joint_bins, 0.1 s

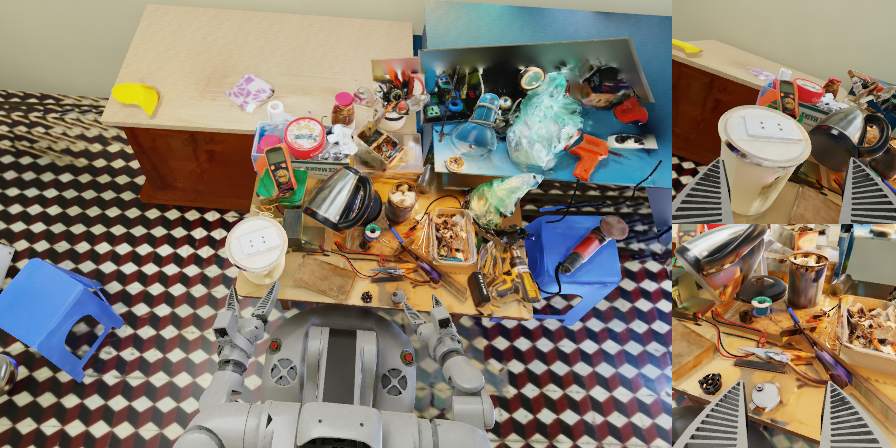R joints -118 -12 13 -158 6 -56 18, 387 -218 129, 77 21 -60, 29 -96 3, 80. L joints 142 -18 -9 -168 -17 31 -12, 356 252 242, 93 -2 -35, 10 -94 33, 119. Camera -15 20 1403, 45 2 -89, 8 -100 2

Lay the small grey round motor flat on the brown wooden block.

133 125 127 129 128 123 129 170 128 128 128 128 128 128 128 253
